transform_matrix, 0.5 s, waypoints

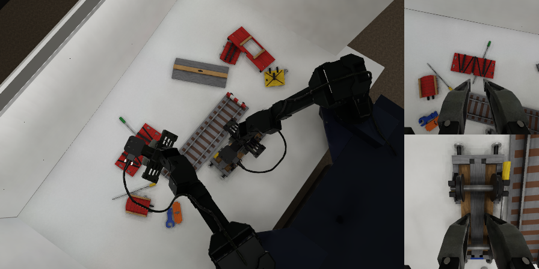R 213 -8 22, 2 17 -98, 99 -12 0, 24. L 418 202 177, 55 5 -83, 22 -97 9, 23. Camera 177 251 1280, 13 -17 -98, -80 -60 0
right matrix: 0.115 0.993 0.020 0.213 0.978 -0.117 0.172 -0.008 0.173 0.000 -0.985 0.022; gripper: 0.024
left matrix: 0.805 0.215 0.553 0.418 0.226 -0.973 0.049 0.202 0.549 0.086 -0.832 0.177; gripper: 0.023

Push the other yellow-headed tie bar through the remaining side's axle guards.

right gripper: 0.000
left matrix: 0.563 0.702 0.436 0.380 0.564 -0.712 0.419 0.230 0.605 0.010 -0.796 0.098; gripper: 0.024
